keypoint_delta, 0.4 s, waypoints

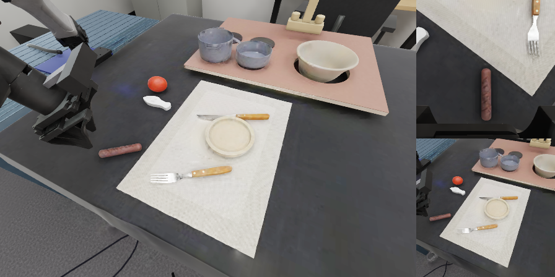R -267 295 226, 40 91 10, 22 1 -98, 45. Camera 373, -1 81 59, 100 2 0

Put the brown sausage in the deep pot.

R546550503480506504485508495
